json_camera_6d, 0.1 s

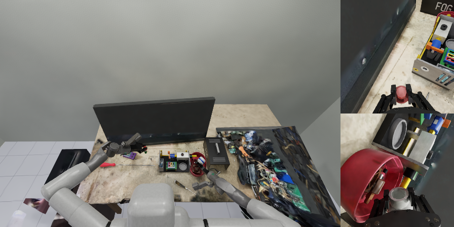R 205 378 1117, -40 -21 89, -52 -75 -41, 36. L -188 250 1126, 68 9 73, 54 61 -58, 19. Camera 1149, 1 -70 -72
{"right": {"position": [0.205, 0.378, 1.117], "rotation": [-0.754, 0.627, -0.193, -0.518, -0.750, -0.412], "gripper": 0.036}, "left": {"position": [-0.188, 0.250, 1.126], "rotation": [0.491, -0.791, -0.366, 0.544, 0.606, -0.580], "gripper": 0.019}}

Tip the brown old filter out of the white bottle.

{"right": {"position": [0.204, 0.373, 1.111], "rotation": [-0.828, 0.497, -0.260, -0.386, -0.841, -0.379], "gripper": 0.000}, "left": {"position": [-0.188, 0.250, 1.126], "rotation": [0.491, -0.790, -0.367, 0.544, 0.607, -0.580], "gripper": 0.000}}
